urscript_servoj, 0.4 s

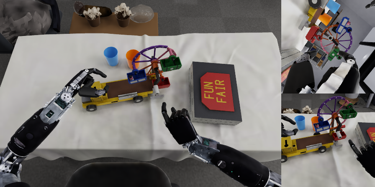R joints -24 -51 49 -121 93 34 -1, 341 -125 151, 96 25 -13, -4 58 81, 55, tips 29 2 146, 17 78 143, 2 26 75, -14 30 76, -32 34 79. L joints -42 47 -30 -100 30 39 1, 429 96 186, 27 -90 -34, 96 27 5, 32, tips -16 20 141, -5 76 137, 6 33 70, 22 35 69, 39 39 69. Camera 112 -23 772, 42 0 -91, -1 -100 0
servoj([-0.4161, -0.8856, 0.8465, -2.1190, 1.6246, 0.5889, -0.0135]) # right
rq_move(113) # right
set_thumb([0.029, 0.002, 0.146]) # right
set_index([0.017, 0.078, 0.143]) # right
set_middle([0.002, 0.026, 0.075]) # right
set_ring([-0.014, 0.030, 0.076]) # right
set_little([-0.032, 0.034, 0.079]) # right
servoj([-0.7341, 0.8184, -0.5323, -1.7473, 0.5309, 0.6731, 0.0248]) # left
rq_move(177) # left
set_thumb([-0.016, 0.020, 0.141]) # left
set_index([-0.005, 0.076, 0.137]) # left
set_middle([0.006, 0.033, 0.070]) # left
set_ring([0.022, 0.035, 0.069]) # left
set_little([0.039, 0.039, 0.069]) # left

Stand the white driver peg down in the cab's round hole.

servoj([-0.3604, -0.9003, 0.7933, -2.1381, 1.5388, 0.5715, -0.0790]) # right
rq_move(95) # right
set_thumb([0.028, 0.003, 0.146]) # right
servoj([-0.8253, 0.7718, -0.5844, -1.6818, 0.5137, 0.7259, 0.0002]) # left
rq_move(183) # left
